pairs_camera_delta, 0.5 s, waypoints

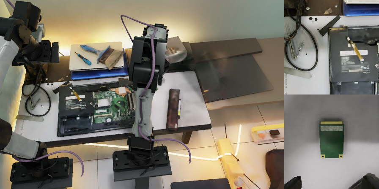R 51 -70 1131, 0 60 80, 83 -44 33, 50. L -335 -117 891, -6 17 98, 99 -8 8, 90. Camera 952, 0 -59 -81

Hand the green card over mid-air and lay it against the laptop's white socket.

R: position x=+0 y=+25 z=+33 rotation rx=+0.6 ry=-0.1 rz=+0.0 grip=+1 | L: position x=+0 y=+0 z=+0
